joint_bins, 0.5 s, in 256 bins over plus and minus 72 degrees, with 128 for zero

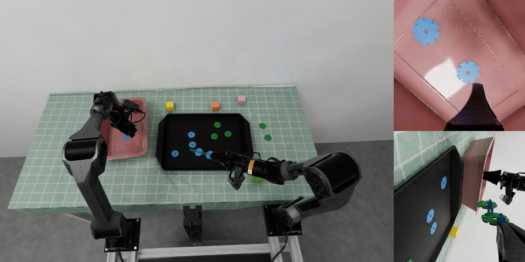R joints 20 90 -10 -45 -61 -89, 218 -63 148, 45 85 -29, 0 32 95, 1. L joints 2 115 -87 -4 64 40, 396 293 77, -1 -6 -100, -60 -80 5, 47. Camera -111 20 932, 49 -3 -87, -8 -100 -1

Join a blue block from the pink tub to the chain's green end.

128 128 128 127 128 129 0 129 131 130 128 123 128 122
